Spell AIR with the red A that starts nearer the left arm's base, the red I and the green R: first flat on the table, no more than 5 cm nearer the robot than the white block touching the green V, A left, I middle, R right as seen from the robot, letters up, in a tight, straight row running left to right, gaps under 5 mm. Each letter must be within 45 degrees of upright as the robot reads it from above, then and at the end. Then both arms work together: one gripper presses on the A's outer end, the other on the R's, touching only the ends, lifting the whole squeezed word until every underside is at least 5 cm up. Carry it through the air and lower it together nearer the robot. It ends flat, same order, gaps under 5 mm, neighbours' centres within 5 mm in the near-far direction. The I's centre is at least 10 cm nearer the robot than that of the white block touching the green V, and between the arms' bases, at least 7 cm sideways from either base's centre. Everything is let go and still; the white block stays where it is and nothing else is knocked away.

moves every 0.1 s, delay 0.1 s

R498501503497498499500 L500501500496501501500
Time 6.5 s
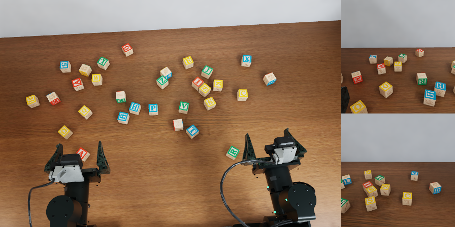C568 R560676310489505599599502511100 L438681304495508600600499505101

R496503506495497497500 L499503501493503502500
R490505514490493495495 L498503502487505504500
R487500520489491493495 L500498502484508506500
R483500528488490492492 L502494503483512507493
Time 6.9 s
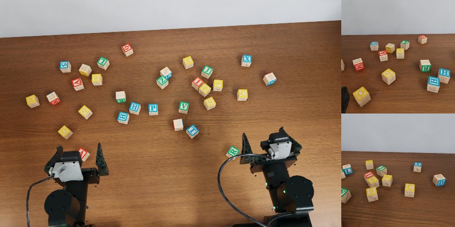C568 R558680312486516598599501514097 L436687304494522597600500506101

R480502532488489491494 L502494505483514508493
R478504535487489491492 L503496506483515508493
R475503535488488491495 L503495507484515509500
R474501536489488491493 L501495508484515509494
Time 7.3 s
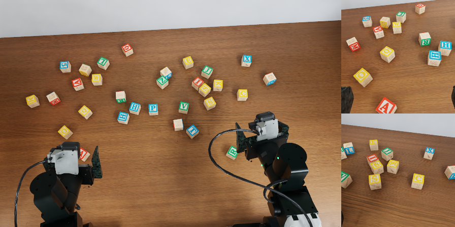C568 R553686323479537591597496524087 L434692304501547588600504496092

R475501537490487491494 L498495509484514509500
R475502537489487492492 L497495509484513509494
R475504537488487492494 L495496510485513509500
R474504537488487492492 L493496511485512510495
